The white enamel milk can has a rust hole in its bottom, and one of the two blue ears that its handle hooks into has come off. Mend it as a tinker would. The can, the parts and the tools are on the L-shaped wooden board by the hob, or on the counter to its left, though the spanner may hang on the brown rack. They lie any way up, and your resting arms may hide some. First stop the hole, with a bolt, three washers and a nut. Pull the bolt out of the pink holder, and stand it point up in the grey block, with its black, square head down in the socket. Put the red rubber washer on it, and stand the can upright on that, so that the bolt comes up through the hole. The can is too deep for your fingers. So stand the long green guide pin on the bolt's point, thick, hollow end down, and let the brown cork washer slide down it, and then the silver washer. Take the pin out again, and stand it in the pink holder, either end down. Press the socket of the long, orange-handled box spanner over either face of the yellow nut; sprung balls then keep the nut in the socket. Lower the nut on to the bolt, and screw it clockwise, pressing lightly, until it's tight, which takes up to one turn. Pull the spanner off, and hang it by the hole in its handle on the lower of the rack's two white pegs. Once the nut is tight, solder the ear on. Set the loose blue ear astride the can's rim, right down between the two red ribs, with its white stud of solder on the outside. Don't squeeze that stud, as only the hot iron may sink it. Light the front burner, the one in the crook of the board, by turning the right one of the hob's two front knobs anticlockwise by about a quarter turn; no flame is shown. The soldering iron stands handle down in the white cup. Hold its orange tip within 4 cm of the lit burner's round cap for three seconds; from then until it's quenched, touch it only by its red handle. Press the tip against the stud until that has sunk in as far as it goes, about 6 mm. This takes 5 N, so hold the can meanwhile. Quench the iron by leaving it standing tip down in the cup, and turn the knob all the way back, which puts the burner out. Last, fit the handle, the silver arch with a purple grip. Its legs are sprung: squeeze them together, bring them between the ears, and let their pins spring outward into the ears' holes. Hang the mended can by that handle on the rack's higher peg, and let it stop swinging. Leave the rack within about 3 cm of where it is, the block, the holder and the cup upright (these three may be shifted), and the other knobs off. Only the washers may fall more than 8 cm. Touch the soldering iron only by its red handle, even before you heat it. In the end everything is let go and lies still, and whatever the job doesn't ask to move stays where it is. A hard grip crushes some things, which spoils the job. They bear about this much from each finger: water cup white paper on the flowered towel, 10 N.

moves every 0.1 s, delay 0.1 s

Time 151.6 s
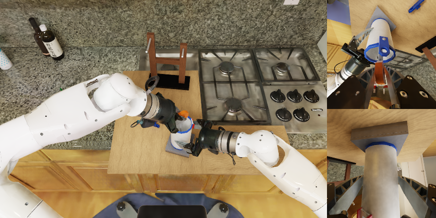C555 R510692356419542541455499411075e618662262 L515667357563574523468498595018e407608291

L501505495498516500483
L501505495498515500481
L501505496498509501479
L500505497498503501477
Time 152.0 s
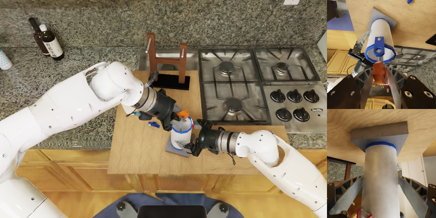C555 R510692356419542541455499411075e618662262 L515667356566574511486498599023e409608294

L500505496499501500477
L500505496499500500477
L500505496
L500505497
